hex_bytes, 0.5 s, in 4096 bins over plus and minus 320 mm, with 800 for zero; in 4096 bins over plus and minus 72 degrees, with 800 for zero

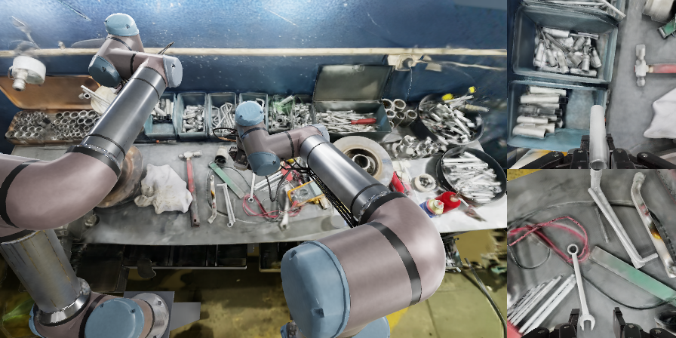R -2 858 443, 0 100 0, -95 0 31, 38. L -365 760 647, -8 100 -2, 17 0 -99, 19. Camera 973, 2 89 45, 100 -2 0

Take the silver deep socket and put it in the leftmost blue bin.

7E77C585B7FE80076B8F980E7D38A77F97F27FEFF9
